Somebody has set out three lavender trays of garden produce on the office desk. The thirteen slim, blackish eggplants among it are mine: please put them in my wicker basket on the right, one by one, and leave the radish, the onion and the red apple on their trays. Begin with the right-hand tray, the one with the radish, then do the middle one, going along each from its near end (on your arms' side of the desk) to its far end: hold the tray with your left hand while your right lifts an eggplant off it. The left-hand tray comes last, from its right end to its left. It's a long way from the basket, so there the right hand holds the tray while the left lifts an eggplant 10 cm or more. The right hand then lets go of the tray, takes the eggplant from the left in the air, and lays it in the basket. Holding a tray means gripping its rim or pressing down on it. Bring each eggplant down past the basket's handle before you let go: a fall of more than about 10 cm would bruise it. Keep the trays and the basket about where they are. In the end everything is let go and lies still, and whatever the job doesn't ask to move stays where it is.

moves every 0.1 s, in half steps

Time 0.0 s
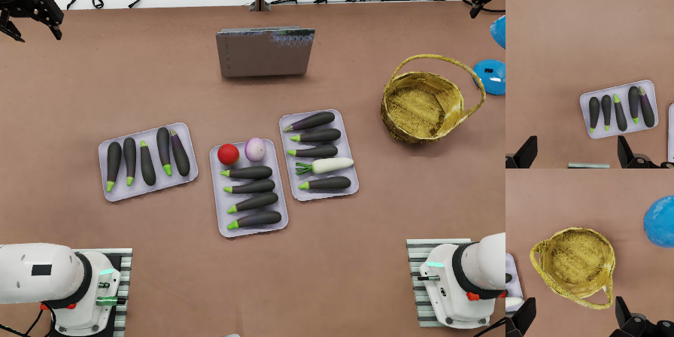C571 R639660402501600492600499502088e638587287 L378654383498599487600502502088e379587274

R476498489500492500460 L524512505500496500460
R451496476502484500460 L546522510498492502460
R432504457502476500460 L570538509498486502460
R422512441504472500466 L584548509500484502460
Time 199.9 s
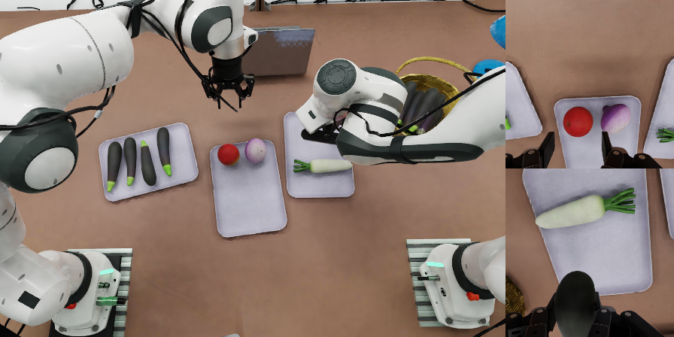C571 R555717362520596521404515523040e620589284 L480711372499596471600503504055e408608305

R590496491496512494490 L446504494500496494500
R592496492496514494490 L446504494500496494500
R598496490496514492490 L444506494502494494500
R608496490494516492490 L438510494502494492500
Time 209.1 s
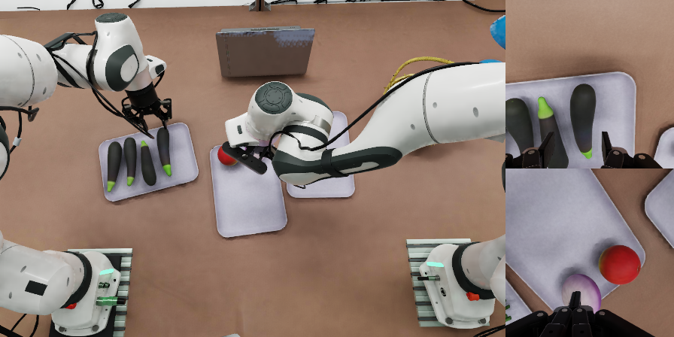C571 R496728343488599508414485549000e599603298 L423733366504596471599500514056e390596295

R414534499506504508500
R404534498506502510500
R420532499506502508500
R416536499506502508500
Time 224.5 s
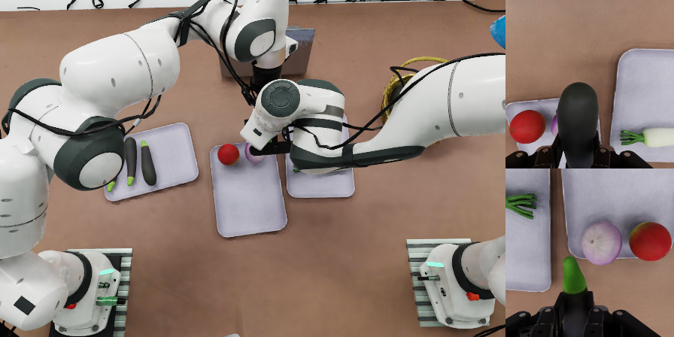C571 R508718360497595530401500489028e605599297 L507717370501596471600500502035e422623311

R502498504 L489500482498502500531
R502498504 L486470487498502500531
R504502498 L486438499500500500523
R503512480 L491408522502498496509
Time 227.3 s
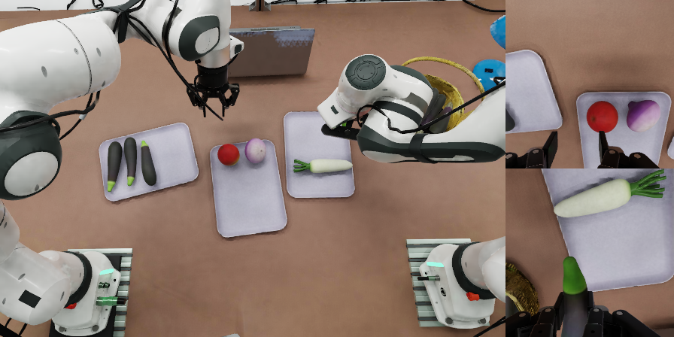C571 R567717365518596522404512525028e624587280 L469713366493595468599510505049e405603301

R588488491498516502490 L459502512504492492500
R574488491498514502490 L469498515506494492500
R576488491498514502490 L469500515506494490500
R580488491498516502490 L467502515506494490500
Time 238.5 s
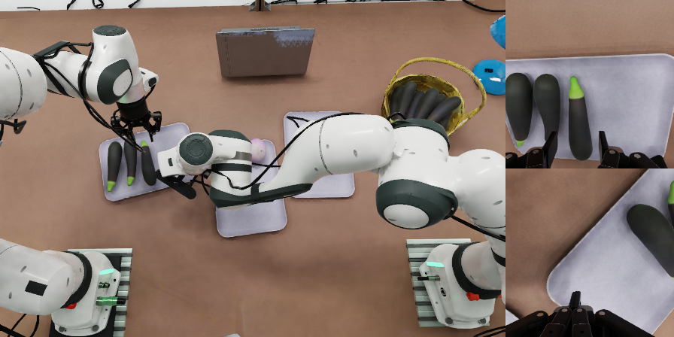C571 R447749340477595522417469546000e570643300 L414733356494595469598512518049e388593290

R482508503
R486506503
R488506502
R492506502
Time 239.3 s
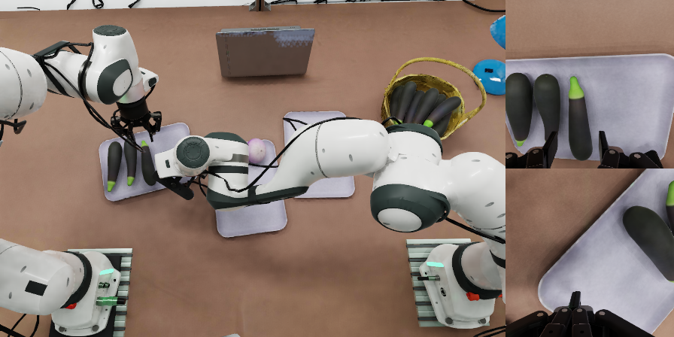C571 R444750341476594524417468545000e568646299 L414733356494595469598512518049e388593290

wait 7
R500508496 L502520506500496500500
R500518494 L504538512500490500500
R498522494 L504566504500490500500
R496526496 L502592498502492500500
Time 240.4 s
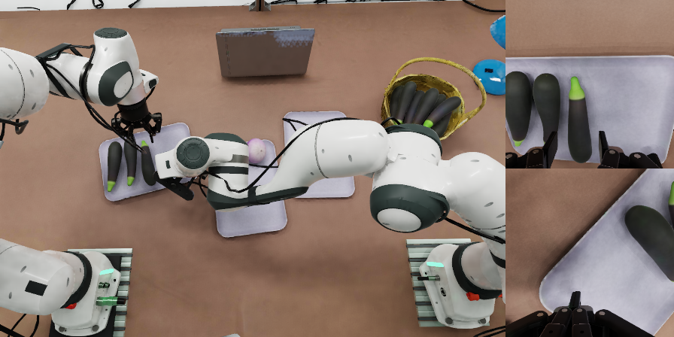C571 R445751340477594523417468546000e568647299 L413736355494595469597513521049e389593291

R496522498 L504584498
R492516500 L502584490
R490512502 L503580486
R490510504 L503568484
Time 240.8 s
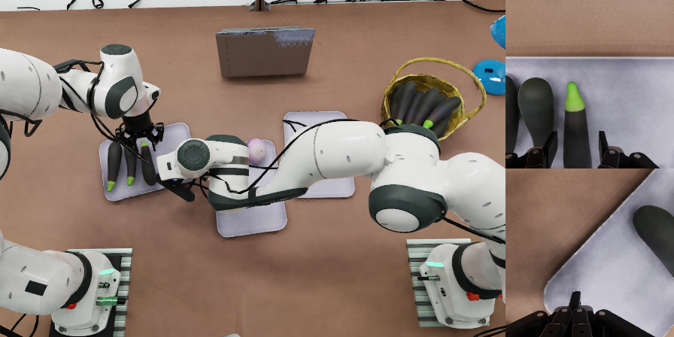C571 R446754340478595523417469546000e568648299 L412746352493595468597514522049e390596296

R490512504 L503560482
R490514502 L507542486
R492514502 L508530492
R492514500 L510518500502500496460
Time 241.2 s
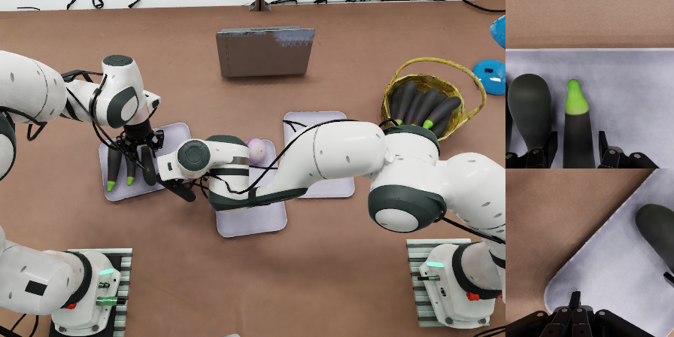C571 R446754340478595523417469546000e568648300 L411751349493595468597514522049e391597298

R492516500 L512514504502498496460
R494518500 L512512506502498496460
R496520498 L512512506502498496468
R496520498 L512512506502498496469
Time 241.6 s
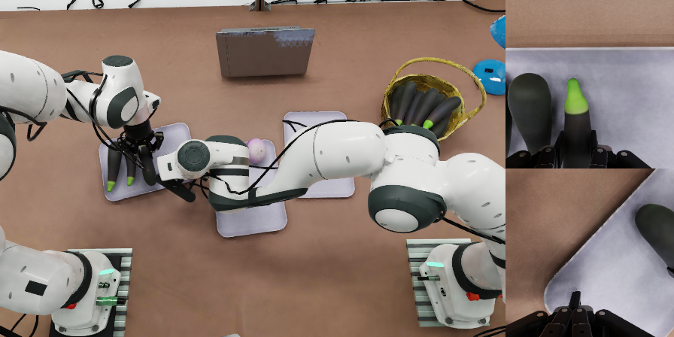C571 R446754340478595524417469546000e568648299 L411751349493595468597514522030e391597298

R496520498 L512512506502498496469
R496520498 L510510502502498496469
R496520498 L508506498
R498518498 L506478498
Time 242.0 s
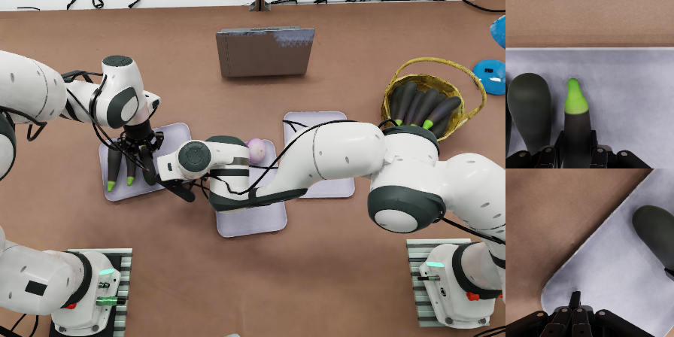C571 R445754340476594524417468546000e568648299 L411751349494595468597514522030e391597297

R502518498 L506448498
R504518496 L510420508
R506518496 L511400516
R506518496 L515388525500502496490
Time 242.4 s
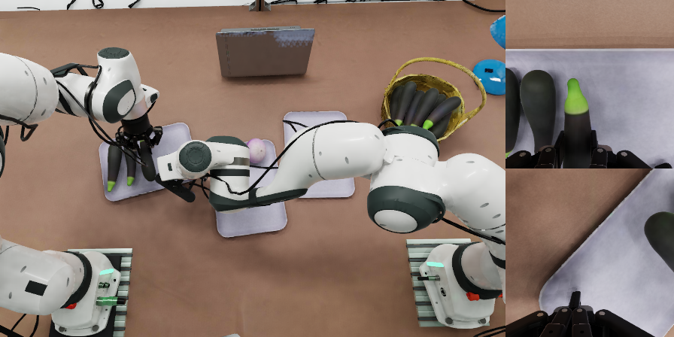C571 R445754340476594524417467545000e568649299 L412743351494595469597513522030e389594293

R506518496 L515408525
R506518496 L521416531
R506518496 L529422535496504496490
R506518496 L534420543496504496490
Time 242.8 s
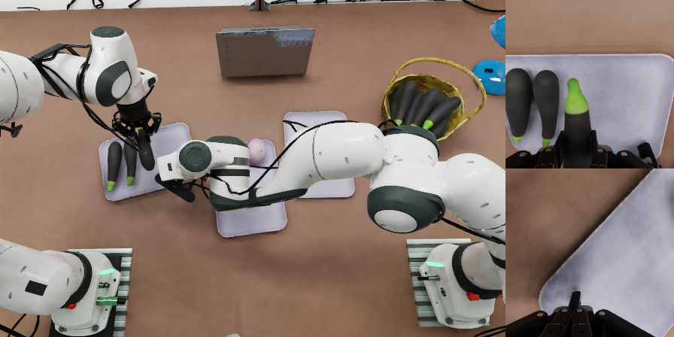C571 R445754340476594524417467545000e568649299 L415731356495595471597512521030e388592287

R506518496 L533434539496504496490
R506518496 L540440542496506496490
R506518496 L550444546496506496490
R506518496 L558446550496508496490
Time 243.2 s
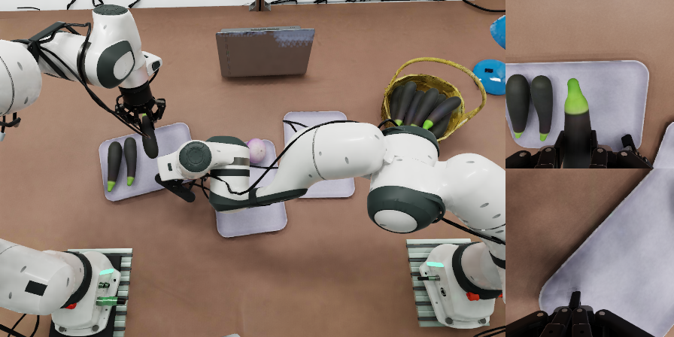C571 R445754340476594524417467545000e568649299 L420721362496596471598510519030e388592287

R506518496 L576464543496508496490
R506518496 L591484533494506496490
R506518496 L601500526494506496490
R506518496 L573508517492504498490
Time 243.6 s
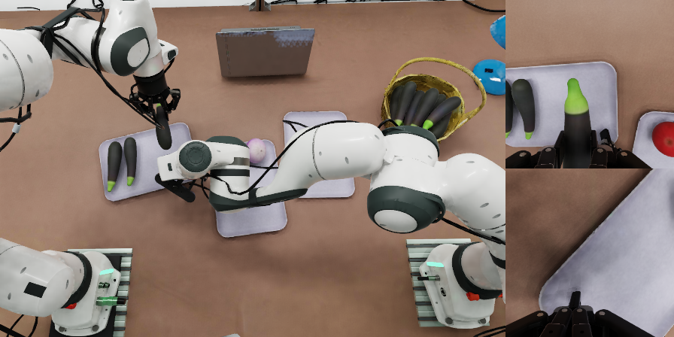C571 R445754340476594524417467545000e568649299 L433717366497596473599508515030e391593290

R506518496 L574510513492502500490
R506518496 L578506511494502500490
R506518498 L592504509494502498490
R506518498 L578502507
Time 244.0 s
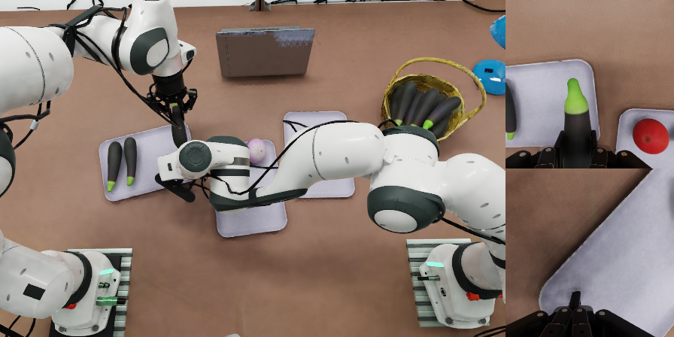C571 R445754340476594524417467545000e568649299 L444718366497596472599507513030e395596294

R504496500 L580502507494502498490
R502474502 L584502507494502498490
R500454504 L594502508494504498490
R500450504 L578502507
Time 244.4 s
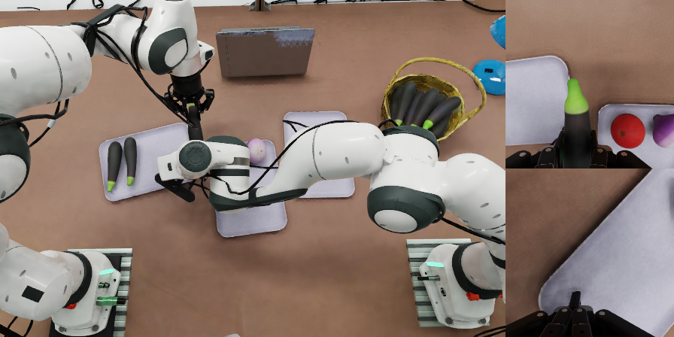C571 R444754340475594524417467545000e568648299 L456718366498596472599505511030e398598296

R520428503500496494540 L580504505
R542412498500492492540 L584504503494502500490
R562398492500488488540 L592504502496502498490
R564410488498488488540 L576504503
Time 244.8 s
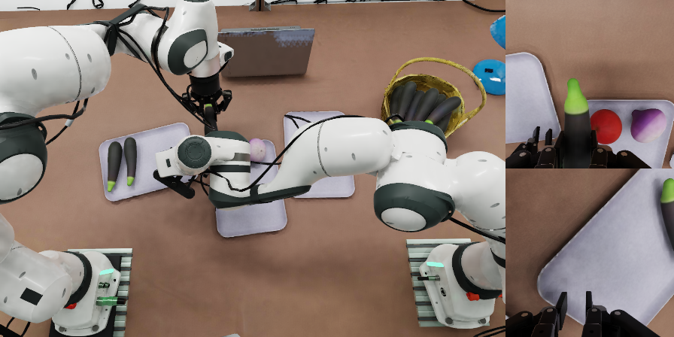C571 R446746342476594526416466544031e570642299 L468718366498596473600504509030e402601299

R583418483499488486540 L580504499494502500490
R595428478499486486540 L582504497494504500490
R607434474501484484528 L594502496494504498490
R593442476501484486515 L578504499
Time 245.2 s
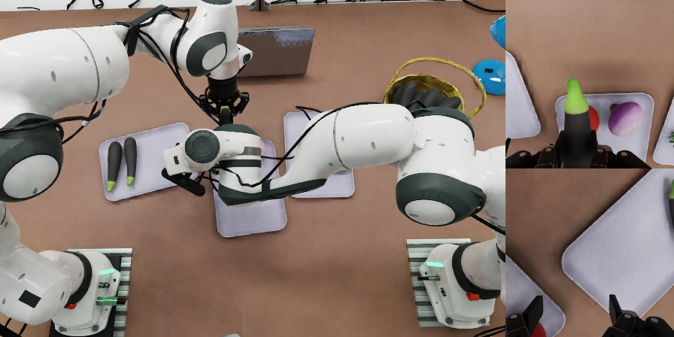C571 R455739341480595525413471540076e575631300 L480718364499596472600503507030e407604301

R595438474500484488500 L580506497
R595436474500482488500 L582506497496502500490
R601432474502482488500 L590504495496504500490
R585440477502484490500 L574504497
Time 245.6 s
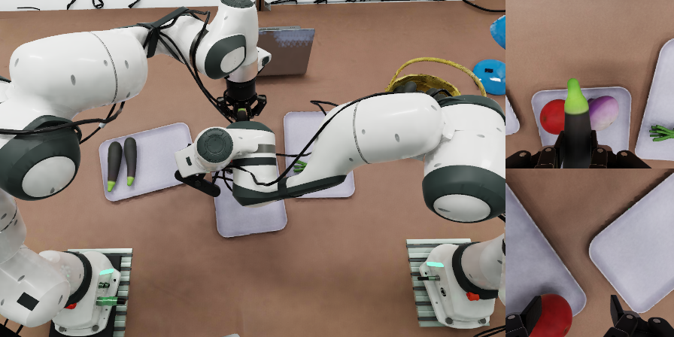C571 R465734339483595525410475535078e581621299 L492718362500596472600501505030e412608303

R589438477502484490500 L578506499496504500490
R591436477502482490500 L582506501
R599432476502480490500 L590506501496504500490
R585440479502484492500 L572506503
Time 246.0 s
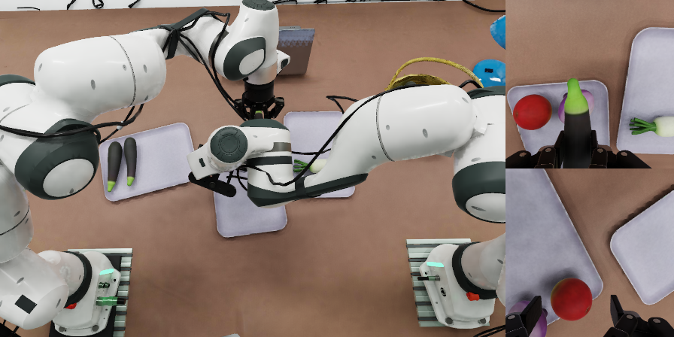C571 R475729337486596526407479530078e587612298 L504718360502596472600499503030e417613305

R589436477502484490500 L564506508
R593434476502482490500 L558504514498504504490
R601432474502480488500 L555500516
R609428472502482488500 L541500520
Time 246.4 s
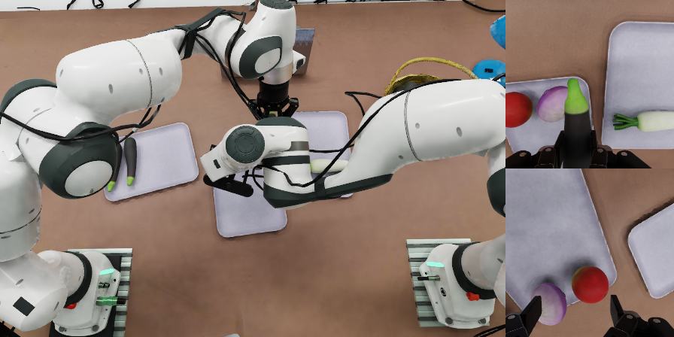C571 R485723336488596527404482523078e595604295 L513717359502595470600498502030e421619307

R615428470501482486500 L523502521
R617428468501482486500 L507502522
R621432469501482486500 L497504522
R625436471501482484500 L495504520502502506490
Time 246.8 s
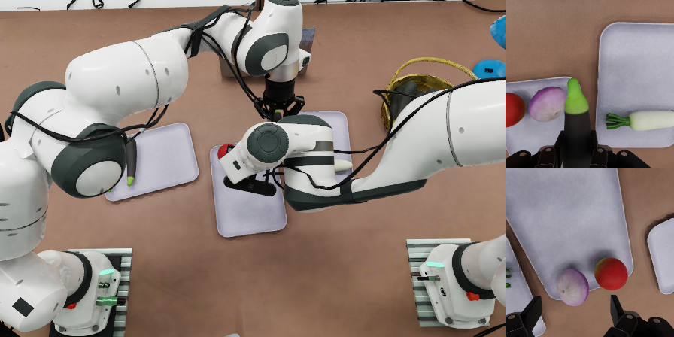C571 R498716334491596528402487515078e604596289 L516717360503595470600498501030e423622308

R625440473503482484500 L493506518502502506490
R612446502503482484500 L491508516502502506490
R597452532503482482500 L491508516502502506490
R582460553503482482500 L491508514502502506490
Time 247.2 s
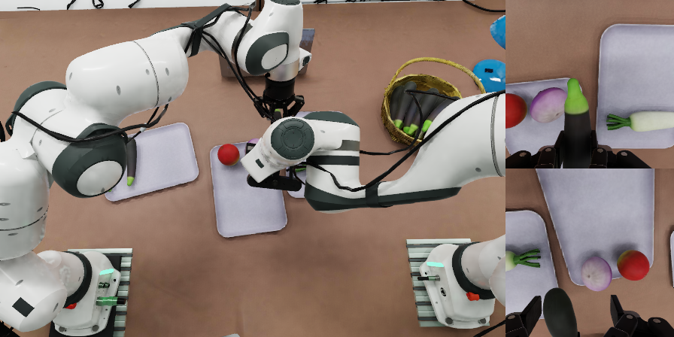C571 R511710337495595530400493506078e612591283 L515717360502595470600499501030e424622308

R553464568501484484500 L496508512
R529468571501484486500 L498506508
R514470553498488488500 L500504504
R497494538498490492500
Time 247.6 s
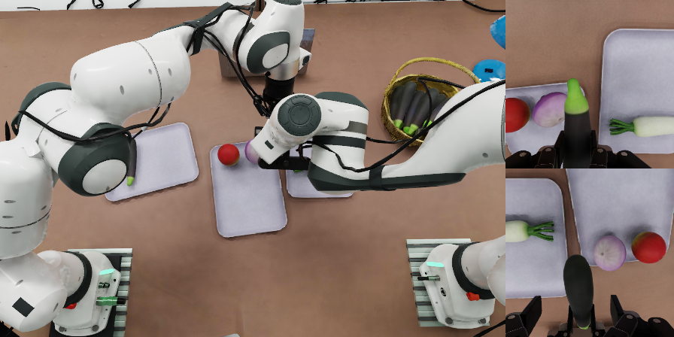C571 R516707348498595532400498500078e613591284 L515718362500596470600500501030e424624309

R487518524496494494500
R485526515496494494500 L500496498
R489532518498494496500 L500496498
R491528518
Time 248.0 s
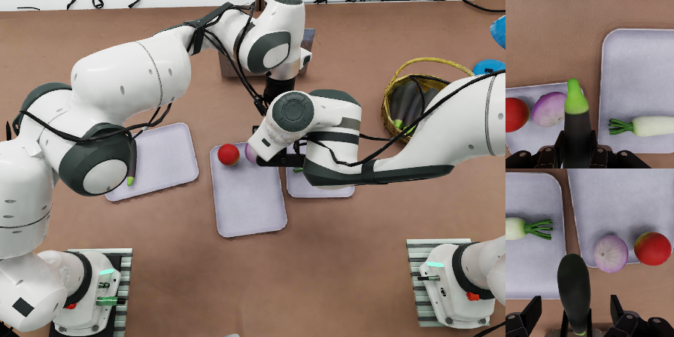C571 R515712350500595530400500499078e611593288 L515718362500596470600500501030e425624309

R493522516
R493516514
R494510512
R494508510
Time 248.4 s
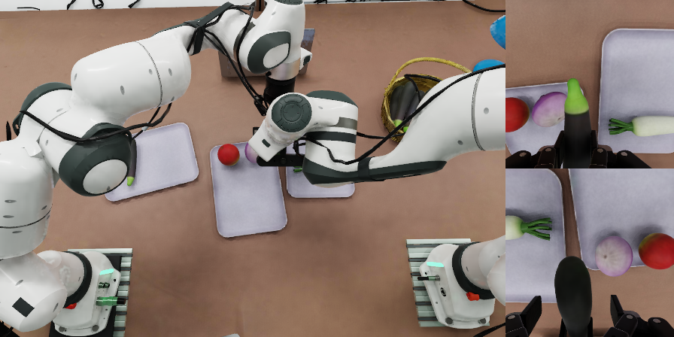C571 R515717351500595530400501498078e609594290 L515718362500596470600500501030e425624309

R496508510
R496506508
R496504508
R496500506
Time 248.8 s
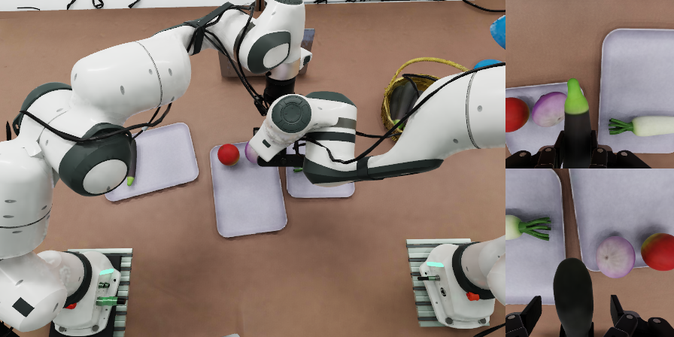C571 R515719352500595530400501498078e609595292 L515718362500596470600500501030e425624309

R494496506500500500460
R494492504500500500460
R494490504500500500460
R494490504502500500460
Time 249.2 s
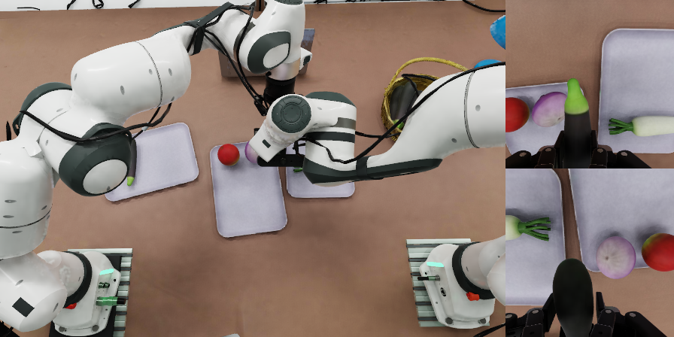C571 R515719352500595530400501498043e608595292 L515718362500596471600500501030e425624309

R494490504500498500460
R494492504500498500461
R496492504500498500461
R496492502500498500462
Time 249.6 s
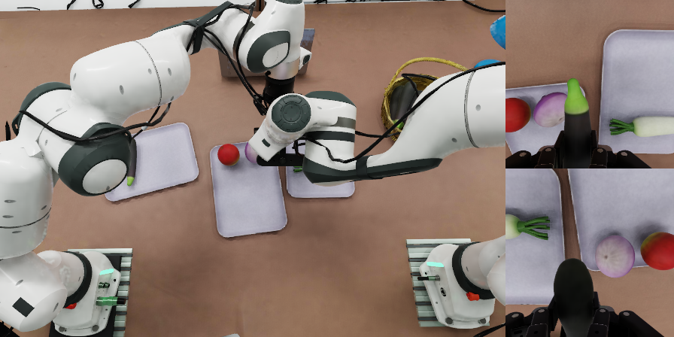C571 R515719353500595530400500498038e608595292 L514717362500596471600501501030e424624309

R498494502 L502502496
R498494502 L502502496
R498496500 L502502496
R498496500 L502502494
R498496500 L502504494
R498496500 L502504494
R498496502 L504504496
L504504496
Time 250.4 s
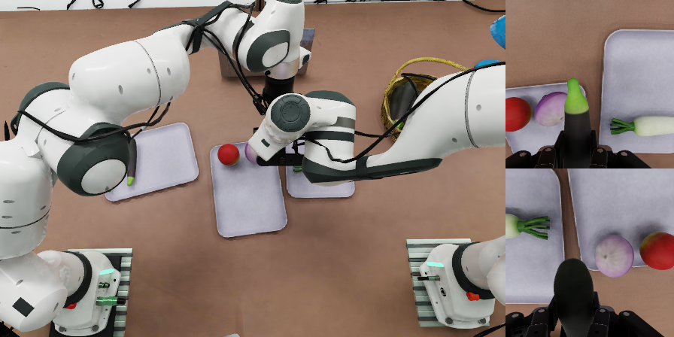C571 R515719352500595530400501498038e608595292 L514717362500596471600501501030e424624309

L504504496
L504504496
L504504496
L504504496
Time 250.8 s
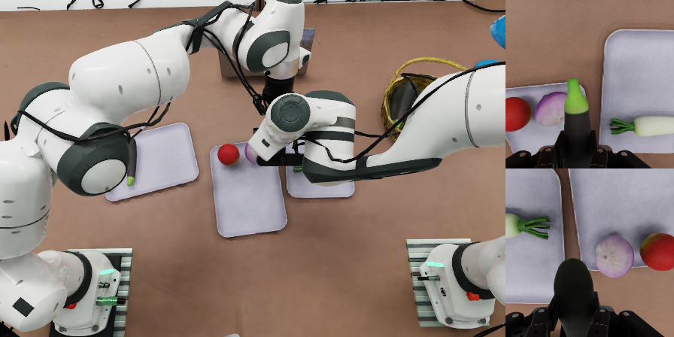C571 R515719352500595530400501497038e608595292 L514717362500596471600501501030e424624309

L504504498
R500496502 L504504498
R500496502 L504504498
R498496502 L504502496
R498496502 L504502496
R498496502 L496500492500500500531
R498496502 L489500486500500500531
R498496502 L486470491500500500531
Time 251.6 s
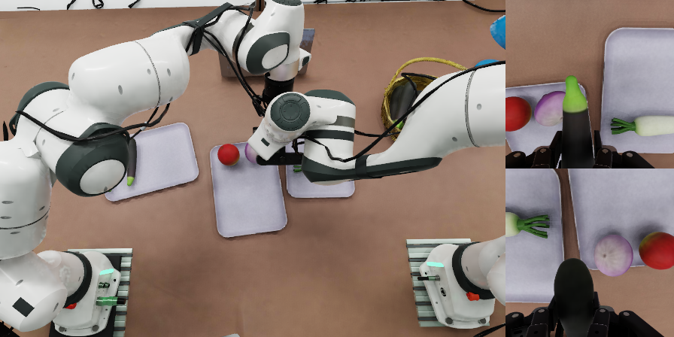C571 R514717354499595531400500497038e608595292 L514718361499596471600501500045e424623309

L484438503500498498522
R513516486 L483410521502498498509
R519520481 L487392538
R517518485 L492388548
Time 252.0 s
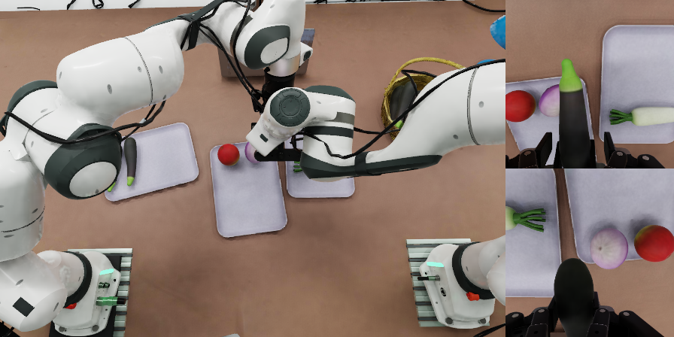C571 R513716355498595531400499497038e609595292 L514709361500596472600500499061e423620307

R512510488 L502394556
R538504499498506498490 L482426557498496502485
R568500507498510498490 L462462557498494502485
R570500507498510498490 L458490548498494502485
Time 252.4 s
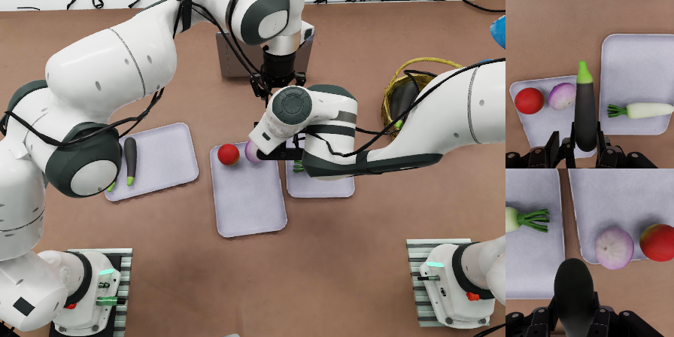C571 R516717356500595530400500499038e609595292 L512698365500596472600500501046e422620308

R588496507500510498490 L445506536498496504500
R598492504502510500490 L435510522
R608490502502512500490 L424512511498498504500
R588490497502510502490 L436502510
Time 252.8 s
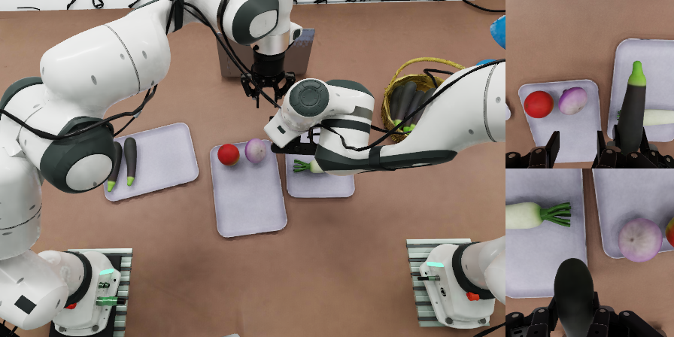C571 R528718359503595530400502505038e613593290 L506702367499595470600502503045e419619309

R590490497502510502490 L432498507
R594490498502510502490 L428496505
R606492500502512502490 L420500503502498498500
R586492499502508502490 L434496505
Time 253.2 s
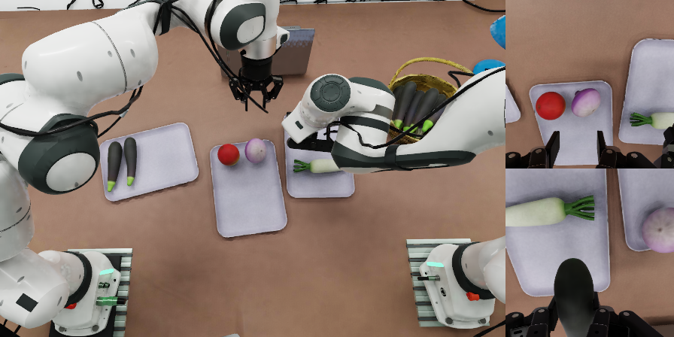C571 R539717361505595530401502510038e618590286 L498704366498595470600503503045e415613307

R588492499502510502490 L430498505
R592492498502510502490 L428498505502498498500
R602492500502512502490 L424502505500498498500
R582492497502508504490 L438498508
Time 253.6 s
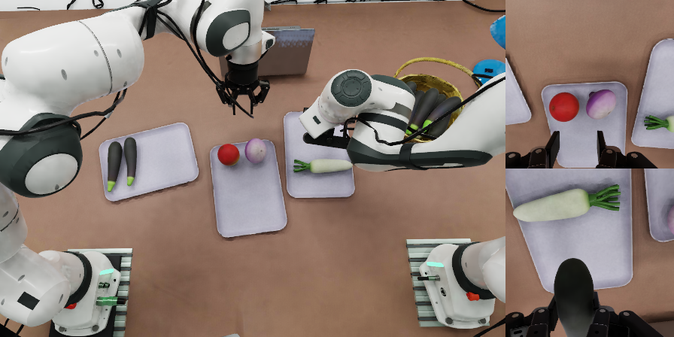C571 R551717364507595529401502516038e621588283 L489707365497595470600505505045e411608304

R586490497502510504490 L436498508500498498500
R590490497502510504490 L434498507
R600490500502512502490 L428500505502496498500
R580490497502510502490 L442494508
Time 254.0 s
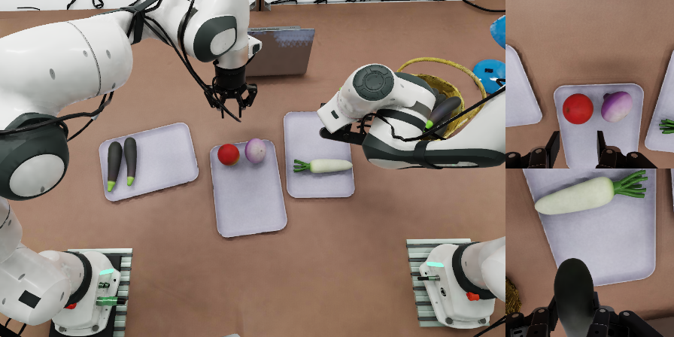C571 R562717366508595529402502521038e625587279 L481710364496595470600506506045e407605302

R582490497502510504490 L438494508
R586492497502510504490 L436494508
R598492500504512504490 L428498507502498498500
R578492497504508504490 L442494510
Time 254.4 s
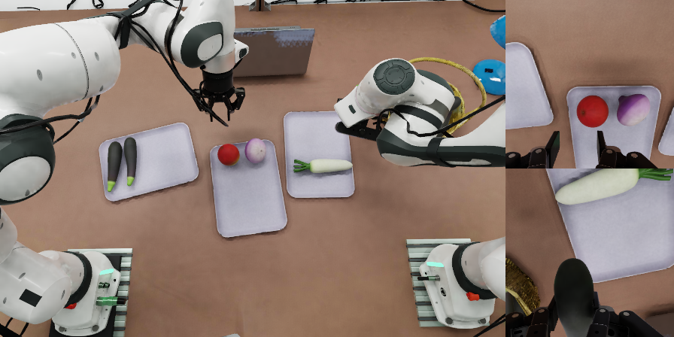C571 R574717368510595528403502526038e628586276 L473712363495595470600507507045e404602300

R580492495504510504490 L442494510
R584490495502510502490 L440496510
R596492498502512502490 L430498507502498496500
R576490495502508504490 L444494510
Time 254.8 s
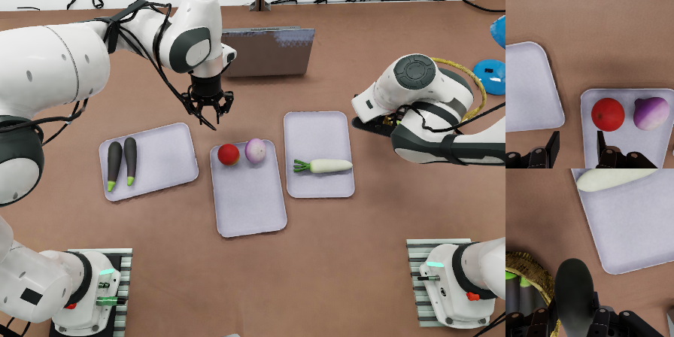C571 R585717370512595527405503531038e630585274 L465715362495595470599508508045e401600297

R578492495504510504490 L440494510
R580492495504510504490 L440494510502498496500
R592492498504512504490 L432496509
R572492495504508504490 L446492510
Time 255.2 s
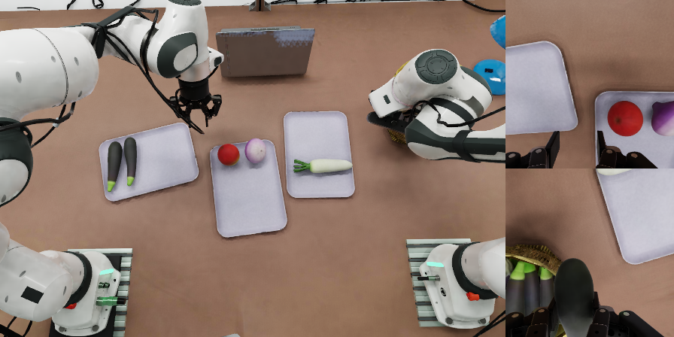C571 R597717372513595527407503536038e632584272 L457718361494595469599509509045e399598296

R576492497504508504490 L444492512502498496500
R578494497504510502490 L442494512
R590496501504512502490 L434496511502496496500
R570496499504508502490 L446492512
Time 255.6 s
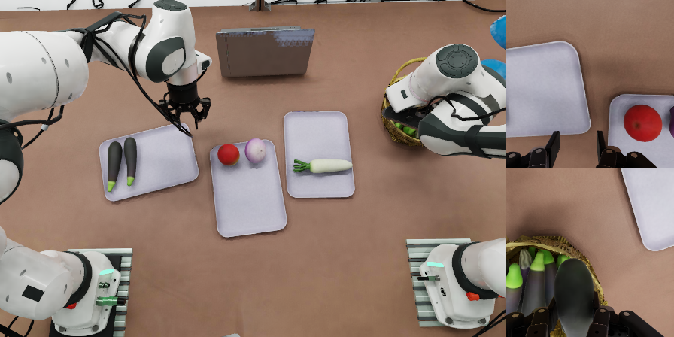C571 R608717374514596526409502541038e634584271 L449720360494595469599509510045e396596294

R568514503504508502490 L436496512
R566530507504506502490 L426498511502498498500
R556532506504504502490 L434496511
R542554508 L422500511
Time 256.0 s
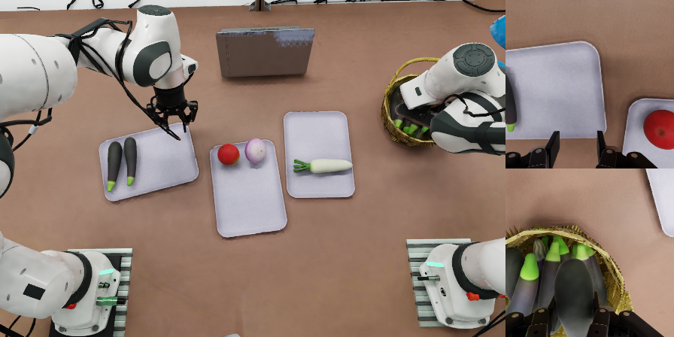C571 R617719376515595526411502545038e635584273 L440723359494595468599510512045e394595292

R524574509504502502490 L416502511504498498500
R510570506 L425498513
R506570504 L418500511504498500500
R508562508 L412500511
